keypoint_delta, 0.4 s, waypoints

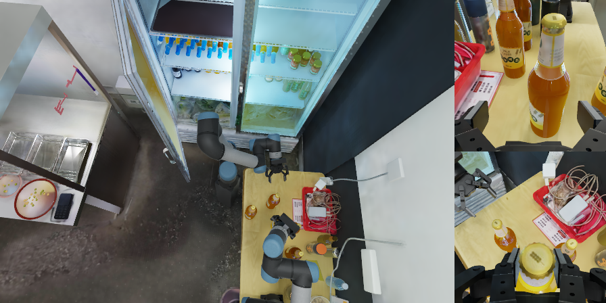R 286 1250 129, 39 82 41, 72 0 -69, 32. L 321 1533 408, 11 50 -86, -99 1 -12, 85. Camera 1695, 0 93 37, 100 0 0

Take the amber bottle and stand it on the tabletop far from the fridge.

R436585386542498464491499504 L487560510482478495493481484
